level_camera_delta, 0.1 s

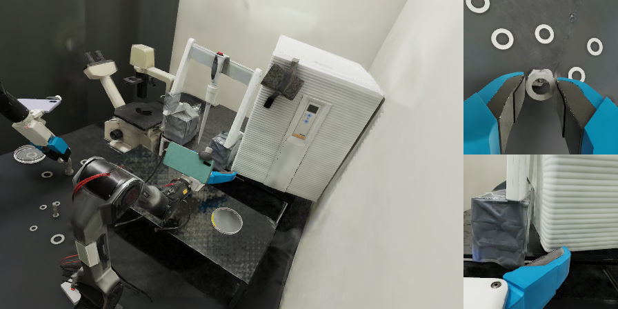R 97 568 786, 44 6 89, 90 -1 -44, 157. L -448 695 787, 26 86 43, 96 -23 -12, 31. Camera 782, 15 54 83, 96 -27 0

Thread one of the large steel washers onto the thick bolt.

R500500500 L508506508500501500489
